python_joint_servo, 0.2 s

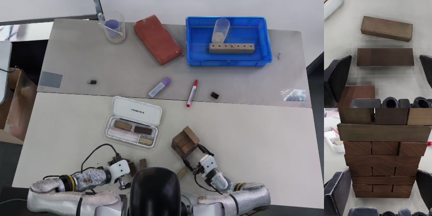R joints -29 -66 100 8 41 -66 -23, 227 -115 35, 75 64 -15, 65 -76 -1, 70. L joints -43 95 -96 -35 -43 -7 -5, 147 108 24, 26 -67 -69, -92 -39 3, 80. Camera -16 -16 1086, 37 1 -93, 1 -100 0
right.servo_j([-0.499, -1.145, 1.743, 0.134, 0.713, -1.158, -0.407])
right.gripper.move(0.070)
left.servo_j([-0.747, 1.662, -1.674, -0.619, -0.757, -0.124, -0.083])
left.gripper.move(0.080)

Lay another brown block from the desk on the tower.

right.gripper.move(0.057)
left.servo_j([-0.739, 1.602, -1.678, -0.591, -0.742, -0.102, -0.038])
left.gripper.move(0.081)
